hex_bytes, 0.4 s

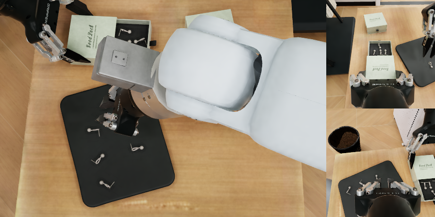R -121 644 182, -51 86 8, 16 0 99, 18. L -152 669 320, 57 82 -4, -7 0 -100, 78. Camera 1160, -4 96 28, 100 4 0

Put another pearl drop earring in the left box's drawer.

81475083C7FC7E57FED148008008008008008004C8
